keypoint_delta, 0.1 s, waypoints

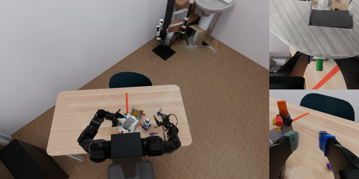R 162 1220 476, -64 10 76, 77 -1 64, 34. L -88 1174 420, 89 45 0, -39 77 -51, 24. Camera 1334, -1 86 51, 100 1 0

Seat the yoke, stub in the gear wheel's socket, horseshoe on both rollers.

R501500500502499503494501497 L492506501510482526490518502
